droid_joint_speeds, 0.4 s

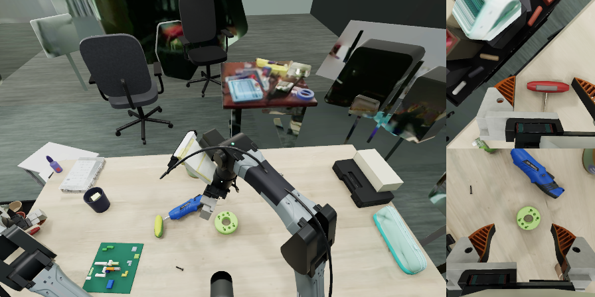R joints 34 111 119 -85 -9 -33, 321 8 211, 9 26 -96, 94 -35 0, 108. L joints 57 149 136 -58 3 13, 324 734 24, 23 25 -94, 69 -72 -2, 108. Camera -69 -7 831, 70 -3 -71, -6 -100 -1

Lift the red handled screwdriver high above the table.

[0.00, 0.00, 0.00, 0.00, 0.00, 0.00, 0.00, 0.00, 0.00, 0.01, -0.01, 0.00, 0.00, 0.00]
